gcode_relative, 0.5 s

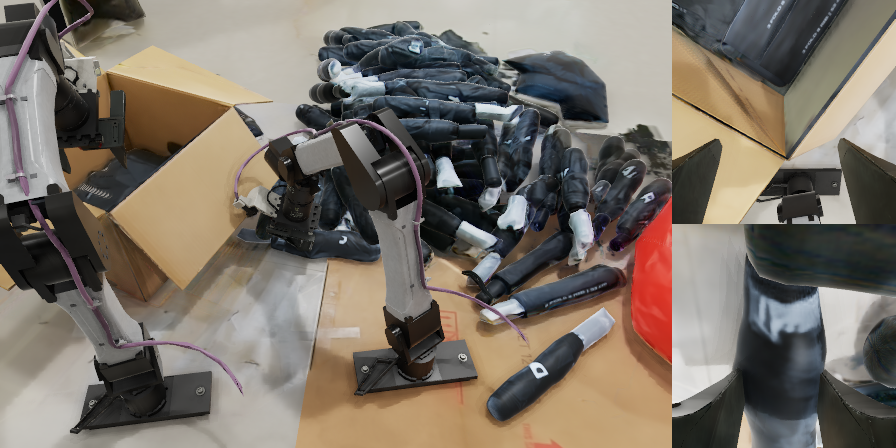R 321 -65 18, 12 20 -97, 96 -26 7, 47. L 271 273 312, 48 -1 -88, 0 -100 2, 87. Camera -421 -35 802, 71 -9 -70, -13 -99 0

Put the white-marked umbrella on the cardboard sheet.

T1 G91 G1 X-58.4 Y-22.5 Z52.8 A1.7 B0.8 C-6.6 S2.0
